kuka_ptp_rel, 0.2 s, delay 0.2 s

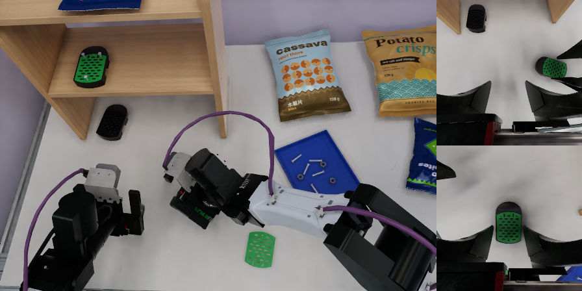R joints 56 116 71 -3 -7 -6, 264 107 37, 28 62 -73, 90 -43 -2, 72. L joints -11 37 16 -15 -3 -3, 234 269 88, 81 -9 -58, -11 -99 0, 82. Camera -14 -12 852, 46 9 -88, 4 -100 -8

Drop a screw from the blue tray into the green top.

R: PTP_REL {A1 -1.06, A2 -1.65, A3 0.63, A4 -5.71, A5 1.59, A6 0.85}
R: GRIP(65.1)
